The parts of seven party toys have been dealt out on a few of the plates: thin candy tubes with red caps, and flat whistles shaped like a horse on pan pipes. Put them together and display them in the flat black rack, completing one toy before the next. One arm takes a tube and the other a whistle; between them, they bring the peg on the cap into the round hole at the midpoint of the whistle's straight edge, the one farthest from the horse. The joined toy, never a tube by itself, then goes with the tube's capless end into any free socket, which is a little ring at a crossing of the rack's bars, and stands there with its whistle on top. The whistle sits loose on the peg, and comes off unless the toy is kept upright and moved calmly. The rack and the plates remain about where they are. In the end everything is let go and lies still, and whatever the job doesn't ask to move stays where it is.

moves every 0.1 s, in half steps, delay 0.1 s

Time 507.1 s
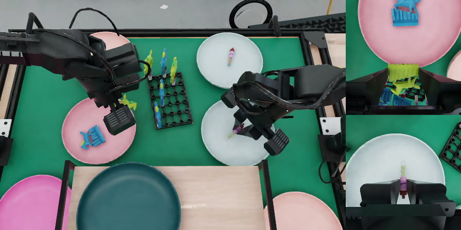C567 R543675313461592498431472567010 L470665323517598497454511588054

R485490514523476507492 L523478507502506486490
R485488514524478505492 L523478507502508486490
R487490515522478504492 L523478507503508484490
R485488514521476506492 L523478507503506484490
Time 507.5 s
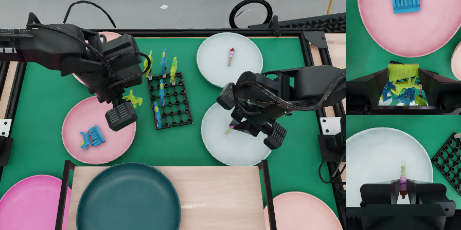C567 R541673316458591506423461550010 L474661324527596498460513591054

R485490516523476507492 L525478506503506484490
R485490516523478507492 L525478508503508484490
R487490515524478505492 L525478508503508484490
R487490515524478505492 L525480508503508484490
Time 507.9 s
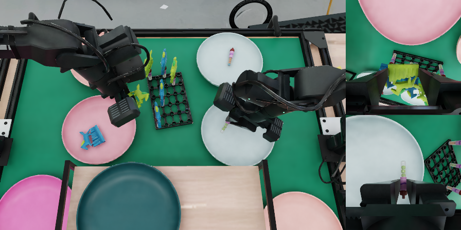C567 R538672319454588512417453530010 L479657326536593498466516593054

R487490515524476505492 L525480508503508482490
R485490514523476507492 L525480508505506483490
R485488514523476507492 L525480508505506485490
R485490514523478507492 L525482508503508484490
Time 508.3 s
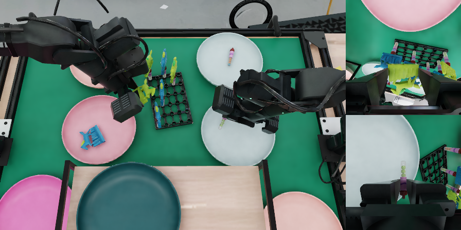C567 R536671321449584517416447508010 L484654328546589498472517594054

R487490515524478505492 L527480508503508482490
R485490514524478505492 L525482508503508482490
R487490515524476505492 L525484508503508482490
R487490515523476507492 L527484508503508482490
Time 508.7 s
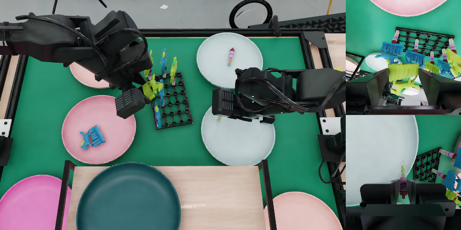C567 R533670324444580521417445486010 L489651329556583497479518596054

R485488514523478507492 L527482508503508482490
R486488512524478505492 L527486508503508482490
R485488514524476505492 L527486506503508482490
R487490515524476505492 L527486506503508482490
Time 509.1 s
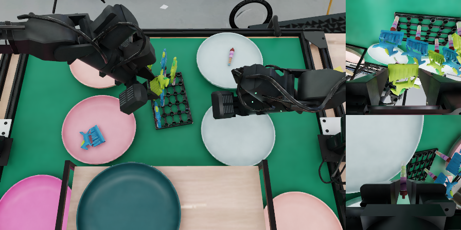C567 R531669327438575524423447464010 L495649331566575495486518597054

R488490513521476506492 L527488508503508482490
R486490512521478506492 L527488508505510483490
R486488512524478505492 L527490508505510483490
R486488512524476505492 L527490506503508482490
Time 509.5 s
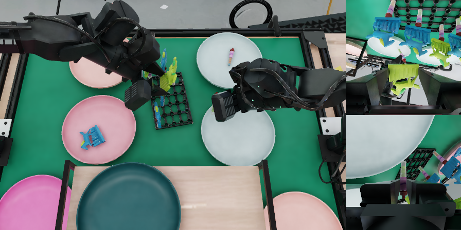C567 R529667330432569524432452445010 L500647333574567493494516599054

R487490515524476505492 L529490507503508482490
R486490512524476505492 L529490509504508480490
R486488512523478507492 L529490509504510480490
R488488513523478507492 L527490508504510480490
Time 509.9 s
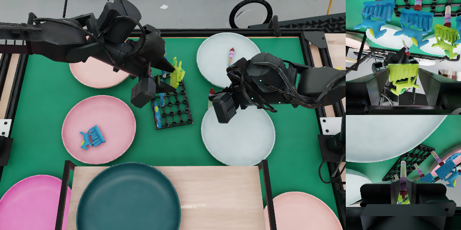C567 R526666332426563523444460427010 L506645334582557490502514599054

R488486513524476505492 L527492508503510482490
R488486513524476505492 L527490508504508480490
R486488511522478504492 L527492506503508482490
R489488509522480504492 L525494506505508483490
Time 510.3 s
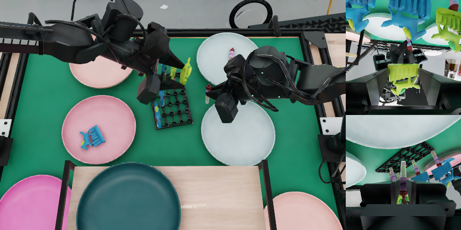C567 R524664335421558519458471414010 L512644336588546487509511599054

R491490508515486505492 L517492505503506489490
R492488506513486504492 L515492505502506488490
R494490507513486504492 L517492505502506488490
R492490506516486503492 L518494503504506487490
